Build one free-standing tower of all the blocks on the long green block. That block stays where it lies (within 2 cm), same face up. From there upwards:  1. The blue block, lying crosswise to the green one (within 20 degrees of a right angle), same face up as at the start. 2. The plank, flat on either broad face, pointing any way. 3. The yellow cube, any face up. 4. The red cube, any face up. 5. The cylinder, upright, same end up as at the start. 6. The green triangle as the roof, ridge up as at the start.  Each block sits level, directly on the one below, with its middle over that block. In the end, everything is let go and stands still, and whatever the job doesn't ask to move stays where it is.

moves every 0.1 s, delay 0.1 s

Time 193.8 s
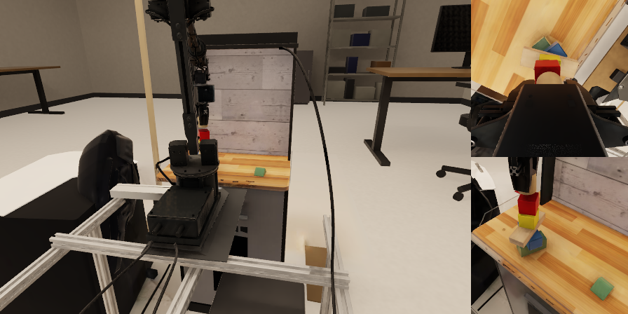C520 R476548446500600498468502595028

R503506500
R502506499
R502506499
R501507499
R501507499
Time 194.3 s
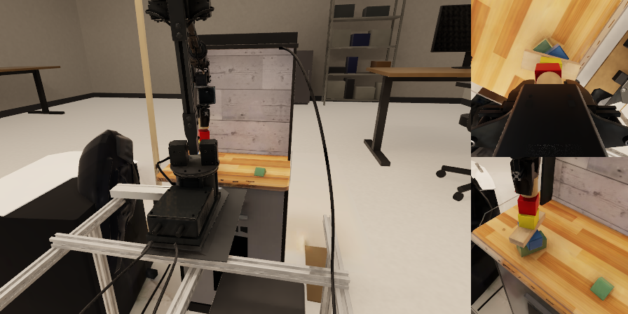C520 R477549446500600500468500595028

R502507498
R501507499
R501507499
R502506499
R500500500
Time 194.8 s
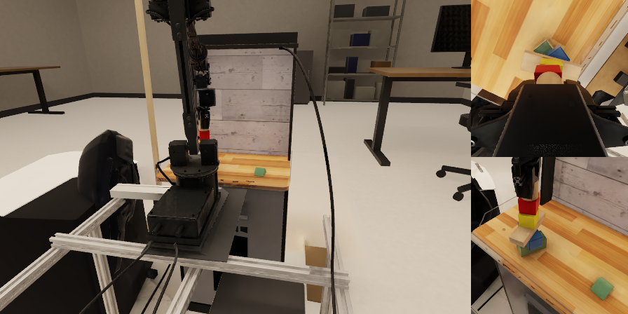C520 R477551446500600500468500595028

R500500500500500500490
hold
hold
R501501500500500500518
R501501500500500500518
R500501499499500500512
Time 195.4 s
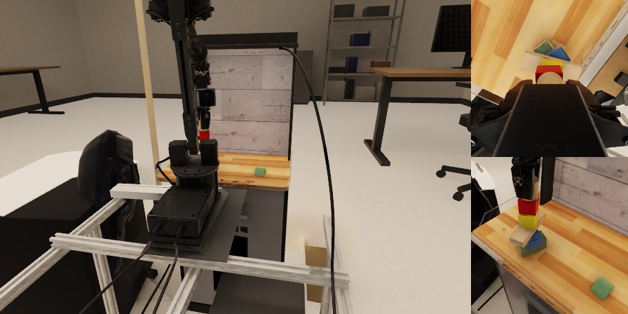C520 R477551446500600500468500595037

hold
R501502499
R501502499
hold
R501483501501498500509
R501466501501496500509
R506454502502490500505
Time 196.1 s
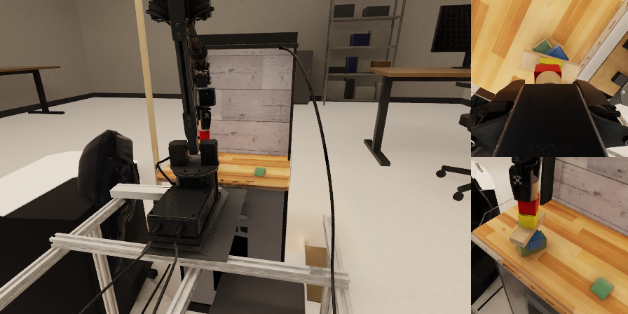C520 R477549446500600498466501594049

R510449502503485500500
R519478500502488500500
R526508498502490500500
R530520496500491500500
R521515495499496500500
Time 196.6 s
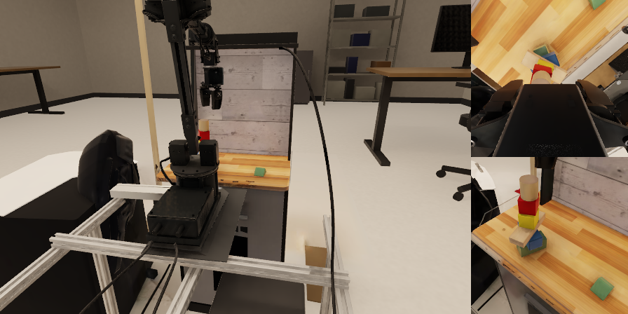C520 R484537446499600500443499582051

R521515496499496500500
R525521496499491500500
R528523494498492500500
R529523494499491500500
R531523494499490500500
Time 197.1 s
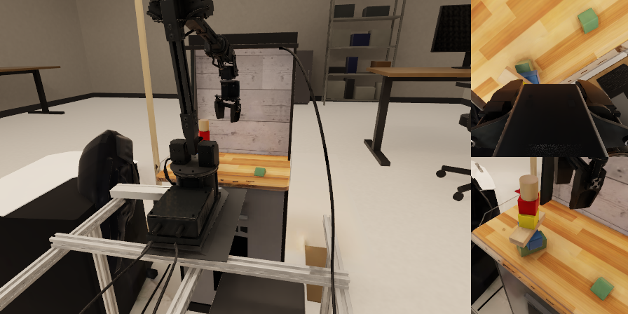C520 R496546445499600500430499571051

R530523493498492500500
R529523493499492500500
R530524493499490500500
R529524493498491500500
R524528494498491500500
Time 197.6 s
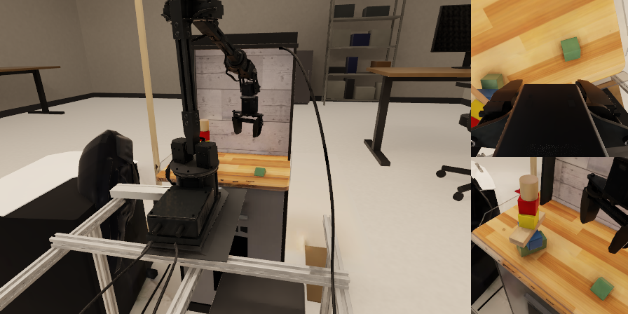C520 R510557443499600500416499555051

R520531494499490500500
R516529494498491501500
R509519494498496501500
R504517495499496500500
R503516497499494499500
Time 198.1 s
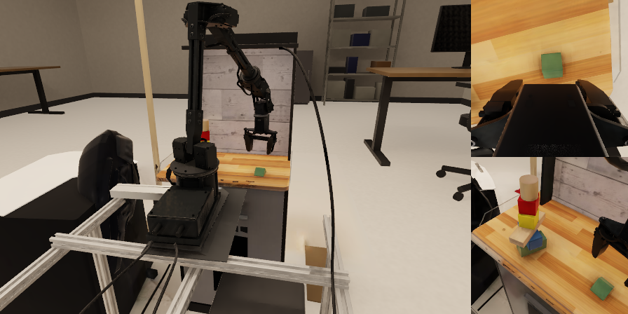C520 R518569442499600500409499541051

R501517496498494500500
R501515496498495500500
R501511496499496500500
R501509497499497500500
R501507498
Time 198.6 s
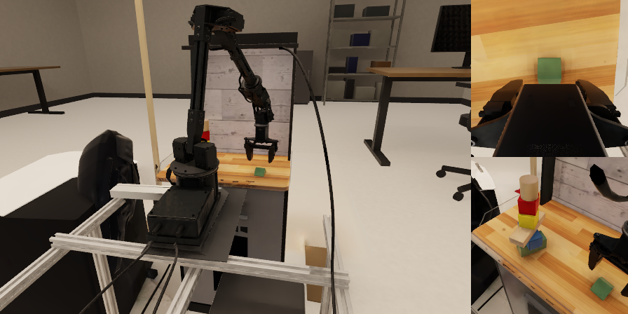C520 R518575441500600498406500533051

R498501502500500500500
R496496505501501500500
R497496504
R499498503
R499499502
hold
R499499502
R499499502
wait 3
R498507500
R498514499499499501500
R499510500
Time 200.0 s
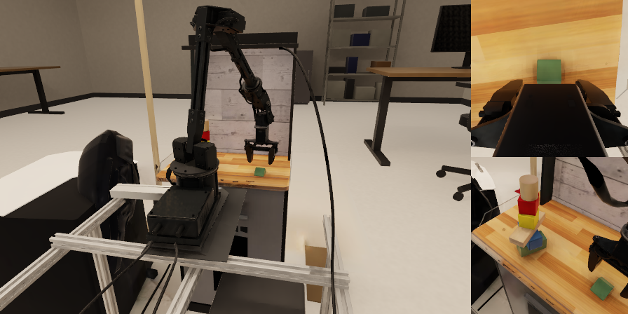C520 R518577442500600499405500532051

R498511498
R499512499
R499512498
R498511498
R498509499500500501500
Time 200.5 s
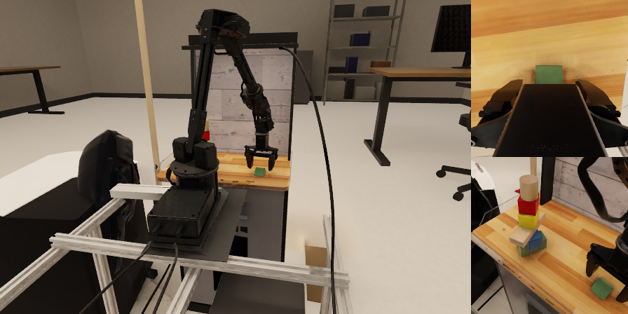C520 R518582442500600498405500532051

R497509498
R497507499
R499502499500500500467
R501498500500500500467
R500499501500500500480
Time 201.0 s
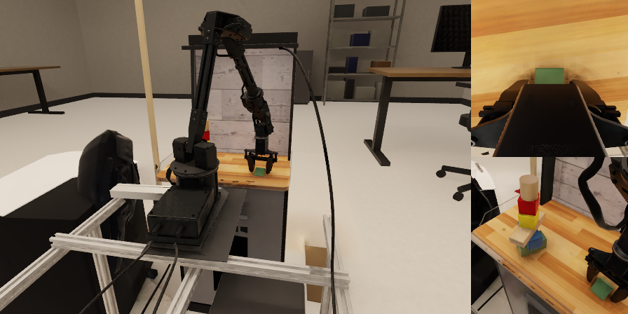C520 R518584442499600498406500533034

R500500500500500500491
R500500500500500500491
R500500500500500500491
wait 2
R501484502
R501468503501499499490
R495455504
R491445507503499498490
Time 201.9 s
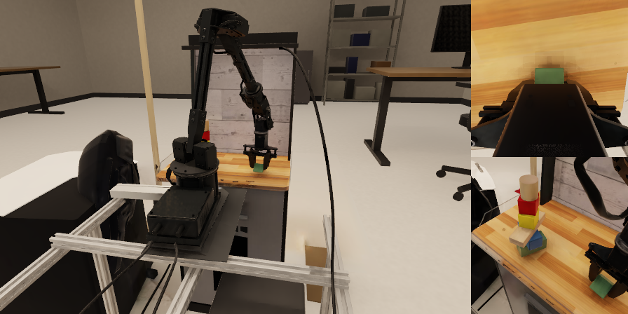C520 R517578441498600496405499532028

R479446508503499498490
R471449508503500498490
R461454508503498499490
R457458508503498499490
R454461508502497499490
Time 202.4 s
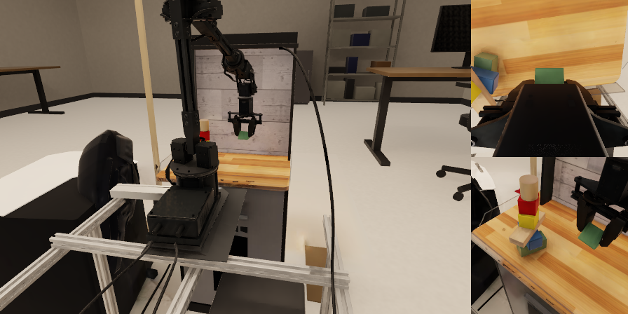C520 R504554443499600497406500533028

R454461508502497499490
R452463507502497499490
R451465507502497499490
R464486505501497500490
R478504503501498501490
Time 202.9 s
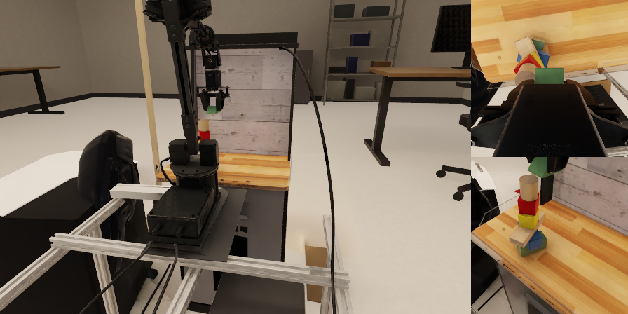C520 R483538446501600498405502532028

R487511501
R490511500499501502490
R491509499
R493508500
R494507500
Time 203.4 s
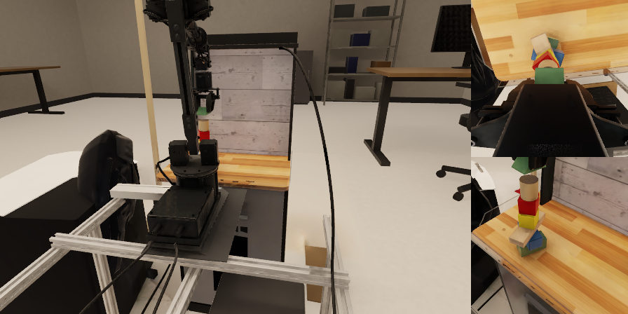C520 R477540446500600499405500532028

R500502500
R505497499500500499490
R504497500
R502499500
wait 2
R501503500
R501506500
R501507500
R501507500
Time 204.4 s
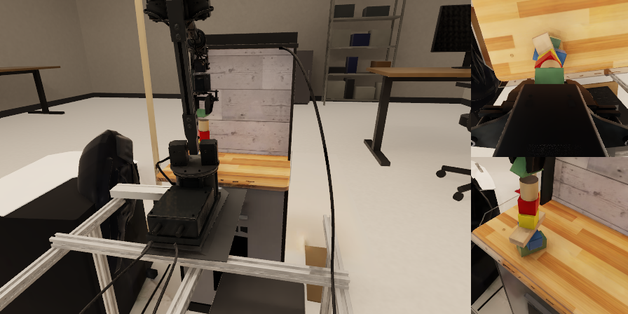C520 R477541446500600499405500532028

R501507500
R501508499
R501508499
R499507500
R496507499499499500490
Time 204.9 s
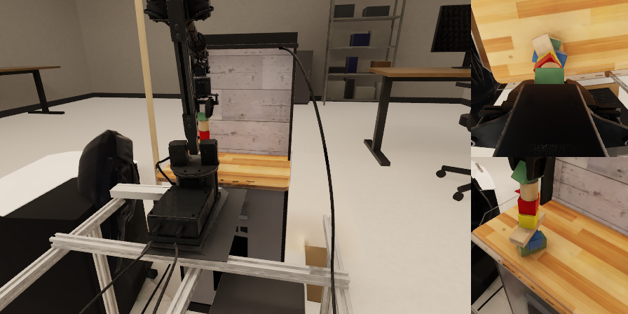C520 R477543446500600499405500532028

R497505499
R500506499
R499507499
R500500500500500500490
R500500500
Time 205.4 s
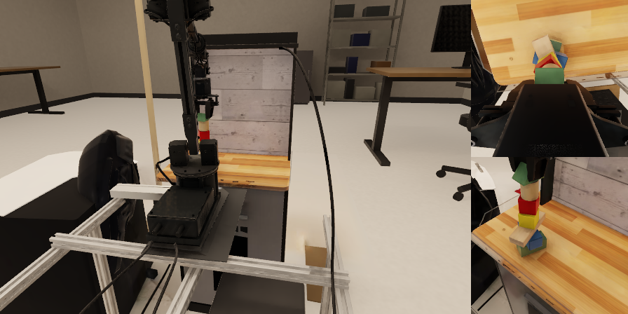C520 R477544447500600500405500532028

R499502500
hold
R500502499499500500517
R500502499499500500517
R499502499499500500512
R499502500
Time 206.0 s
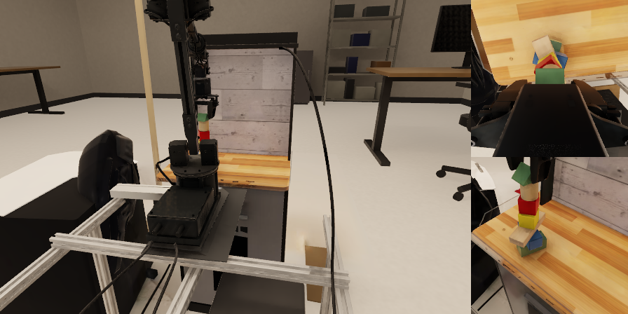C520 R477544447500600500405500532043

R500502499
hold
R499502499
R503485499500501500508
R507467499501502500508
R515468491502502500505
R522477481
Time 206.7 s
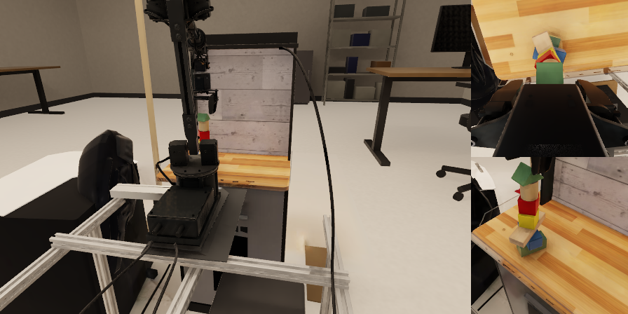C520 R477539446500600498405500532051

R524484478500502500500
R525491477
R527498475
R526500475499504501500
R518500483500504500500
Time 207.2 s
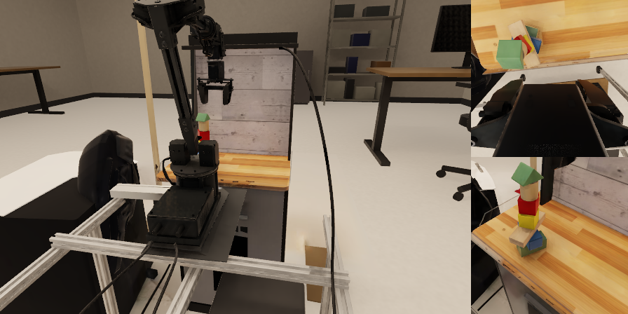C520 R488532436499600500405499531051

R515501486
R514501486499500499500
R513501486
R511500488
R510500490498501500500
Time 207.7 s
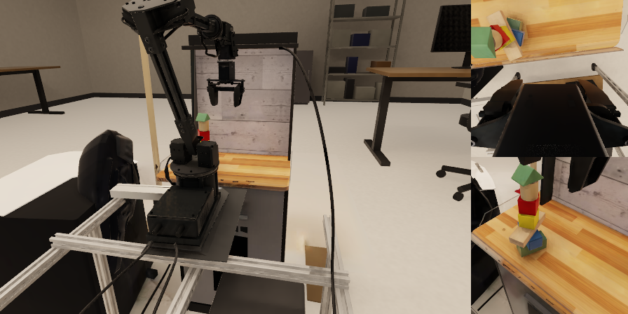C520 R494532430499600500405499532051

R509501491
R507501492
R503500497500502499500
R500499502502501500500
R499499505
